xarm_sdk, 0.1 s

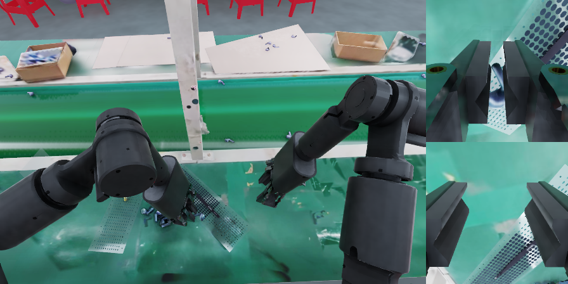R 527 -169 93, 5 19 -98, -98 21 -1, 39. L 472 20 63, -4 -19 -98, 97 -22 1, 8. Base. Camera 308 -44 613, 58 1 -81, 1 -100 -1
right.set_servo_cartesian([526.9, -168.7, 93.2, -179.7, 11.3, -102.2])
right.set_gripper_position(424)
left.set_servo_cartesian([472.4, 20.2, 62.8, 179.7, 11.3, 77.1])
left.set_gripper_position(86)
base.move(0.0, 0.0, 0.0)

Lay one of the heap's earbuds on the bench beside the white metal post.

right.set_servo_cartesian([527.0, -168.7, 93.2, -179.8, 11.3, -103.0])
right.set_gripper_position(438)
left.set_servo_cartesian([472.4, 20.2, 62.8, 179.7, 11.2, 77.0])
left.set_gripper_position(16)
